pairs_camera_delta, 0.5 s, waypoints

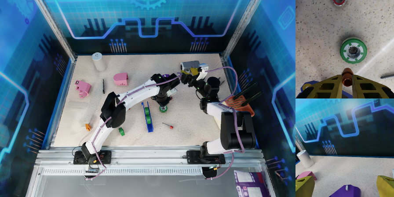R 217 -152 908, -50 -75 44, 83 -27 48, 70. L 82 25 970, 9 39 92, 66 66 -35, 11. Camera 951, -2 -49 -87

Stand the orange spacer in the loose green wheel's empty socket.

R: position x=+0 y=+0 z=+0 grip=+1 | L: position x=+15 y=+15 z=+27 rotation rx=-1.1 ry=+1.7 rz=+1.1 grip=-11
